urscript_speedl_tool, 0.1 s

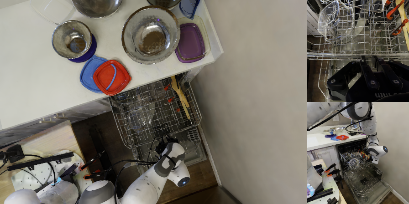R 72 1230 -91, -22 82 53, 93 0 37, 22. Camera 979, 0 99 11, 100 0 0

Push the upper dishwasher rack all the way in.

speedl(in_tool([0.058, -0.001, 0.044, -0.01, 0.04, 0.01]), a=5)
rq_move(191)
